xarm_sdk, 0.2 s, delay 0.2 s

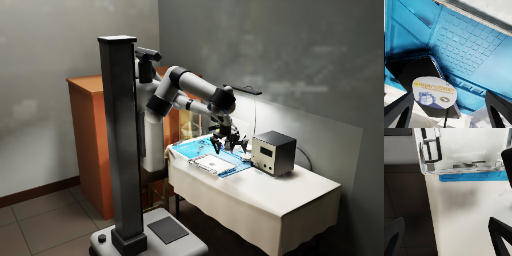R 309 -182 145, 1 -1 -100, 100 0 1, 89. L 491 -89 59, 31 -5 -95, -41 89 -18, 76. Camera -731 -1366 832, 54 77 -34, 81 -58 0
right.set_servo_cartesian([309.4, -181.6, 145.2, 179.5, 0.7, 89.8])
right.set_gripper_position(844)
left.set_servo_cartesian([490.9, -88.6, 58.5, -169.3, 14.6, -152.4])
left.set_gripper_position(721)

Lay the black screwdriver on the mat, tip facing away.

right.set_gripper_position(841)
left.set_servo_cartesian([448.2, -43.2, 65.6, -171.6, 11.7, -150.3])
left.set_gripper_position(634)
